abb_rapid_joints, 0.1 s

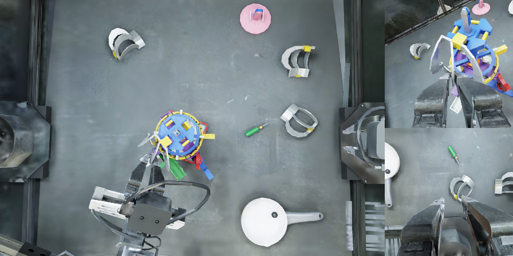R joints -2 -51 42 0 73 -1, 3 -276 240, 2 42 -91, 100 0 2, 22. L joints -31 15 2 54 99 -100, -34 79 232, 85 -14 -50, -30 -92 -25, 2. Camera -4 6 721, 6 0 -100, 0 -100 0
T_ROB_R: MoveAbsJ [-1.6,-51.3,42.1,-0.2,72.5,-0.7], vmax, fine, tool0;
T_ROB_R: g_MoveTo 21.9;
T_ROB_L: MoveAbsJ [-30.6,15.2,1.8,54.4,98.9,-99.6], vmax, fine, tool0;
T_ROB_L: g_MoveTo 2.0;

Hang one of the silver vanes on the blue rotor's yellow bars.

T_ROB_R: g_MoveTo 22.1;
T_ROB_L: MoveAbsJ [-30.4,16.8,-0.3,53.7,100.6,-100.2], vmax, fine, tool0;
T_ROB_L: g_MoveTo 0.0;
